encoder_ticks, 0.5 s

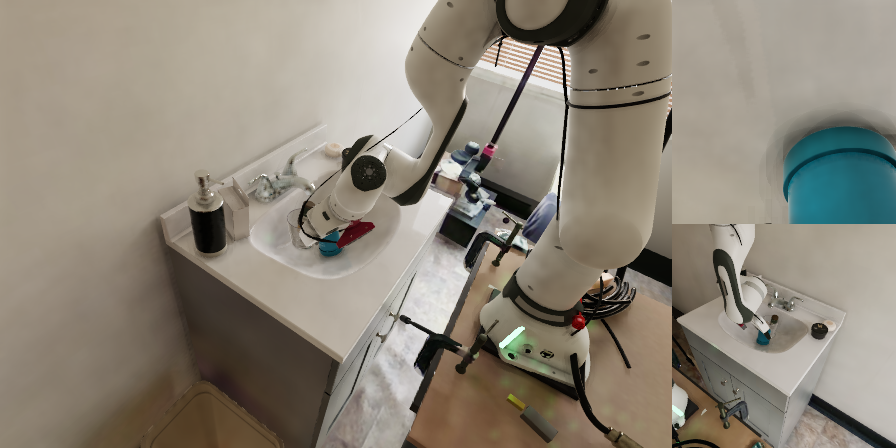R joints -7 26 3 -137 -104 162 -17, 484 -15 -26, 32 -29 -90, 36 92 -17, 74. Camera 177 622 642, 31 -68 -66, -85 -51 13
1972,2348,2086,495,865,3887,1850,74

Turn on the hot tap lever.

1980,2186,2105,382,1046,3892,1679,74
